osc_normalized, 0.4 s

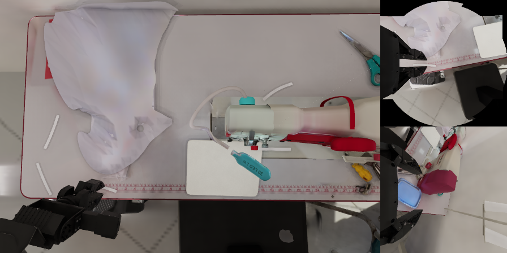R 262 -441 204, 74 32 -59, 38 -92 -2, 108. L 188 462 57, 12 -9 -99, -97 19 -14, 21. Camera 301 194 850, 7 3 -100, 1 -100 -3

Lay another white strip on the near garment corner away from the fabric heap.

[0.000, 0.000, 0.000, 0.000, 0.000, 0.000, -1.00, -0.006, 0.049, -0.002, 0.019, 0.002, -0.038, 0.59]
